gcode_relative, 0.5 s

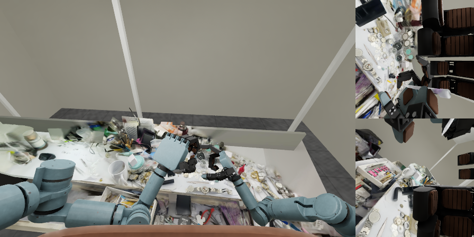R 422 -101 235, -16 89 -42, -96 -24 -13, 99, tips -76 -56 119, -103 -168 115, -80 -182 111, -14 -81 61, 5 -92 52. L 422 -66 325, 27 -56 -79, 90 -15 41, 6, tips -71 86 96, -66 100 99, -43 107 97, -12 83 62, 8 92 53. Base. Camera 57 0 794, 78 1 -63, 1 -100 -1

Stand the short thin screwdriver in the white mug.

T1 G91 G1 X0.0 Y0.0 Z0.0 A0.0 B0.0 C0.0 S101.5
T2 G91 G1 X-0.1 Y0.4 Z4.6 A0.0 B0.0 C0.0 S5.3
